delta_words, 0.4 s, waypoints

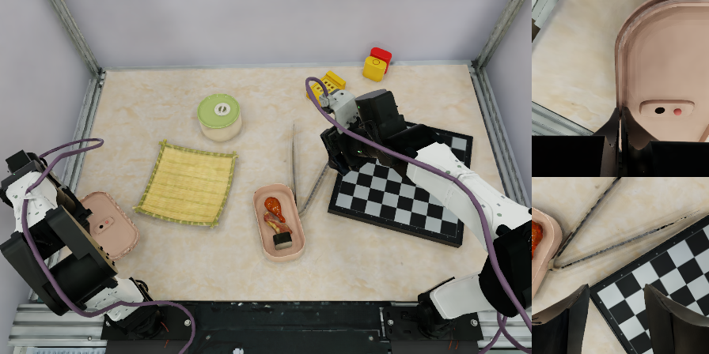R 138 788 489, -43 73 53, 76 -2 65, 51. L -446 882 347, -10 99 11, 74 0 68, 2. Camera 960, -3 88 48, 100 4 0

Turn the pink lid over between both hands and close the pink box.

R left 38 up 43 near 28 tipaway 17 ccw 30 tipright 16 close 1 L right 72 up 49 away 21 tipaway 1 cw 12 tipright 11 close 2
